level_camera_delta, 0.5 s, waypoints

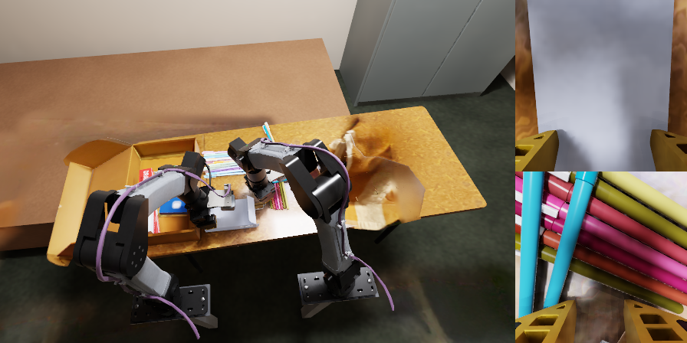R -3 835 441, 13 99 6, 58 -3 -81, 29. L -156 812 359, 31 95 2, 9 -1 -100, 60. Camera 854, -2 85 53, 100 2 0

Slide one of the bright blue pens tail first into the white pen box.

R578452560480500530501 L498504498500499501501
